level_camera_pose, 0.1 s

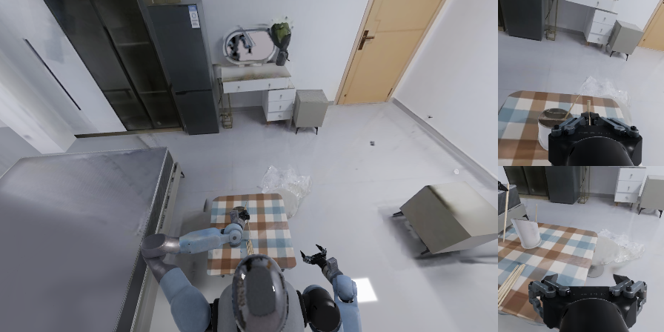R 320 1162 374, -27 58 77, 94 1 33, 103. L -48 1090 583, 18 63 76, 97 -22 -4, 5. Camera 1412, -2 75 66, 100 3 0
R580790344473558577594501533103 L488773396518563576597478496005

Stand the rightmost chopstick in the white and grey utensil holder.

L482766406520552583597478491000
